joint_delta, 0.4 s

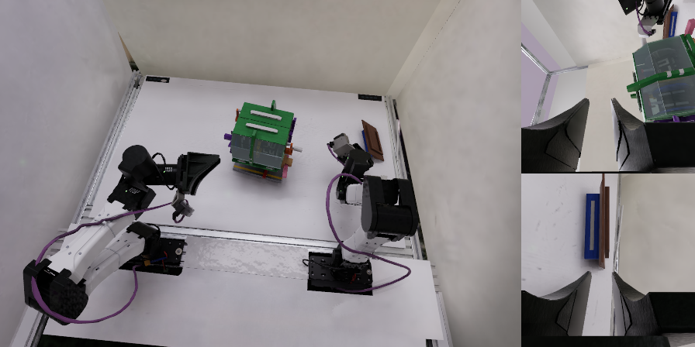R joints -1 96 26 51 18 -51, 398 -389 83, 90 -31 -29, 6 -59 81, 27. L joints -19 41 26 16 66 104, 191 95 294, 10 -99 0, 26 3 -97, 30. Camera -161 -50 922, 47 3 -88, 10 -99 2

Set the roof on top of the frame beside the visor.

R477552527523477494499 L500500501500500500501
